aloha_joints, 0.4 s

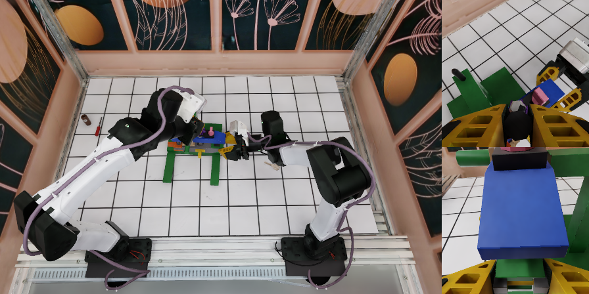R joints 23 103 45 29 -61 -24, 310 -19 134, 6 97 -24, 100 -6 -3, 34. L joints -39 77 75 -37 0 1, 306 56 281, 59 -49 -64, -64 -77 -1, 16. Camera -167 -5 967, 49 -1 -87, -1 -100 1
[-0.681, 1.351, 1.307, -0.647, 0.004, 0.011, 0.17, 0.405, 1.793, 0.787, 0.500, -1.063, -0.422, 0.37]

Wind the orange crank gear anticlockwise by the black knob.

[-0.605, 1.448, 1.388, -0.634, 0.068, 0.059, 0.00, 0.404, 1.790, 0.790, 0.495, -1.065, -0.421, 0.00]
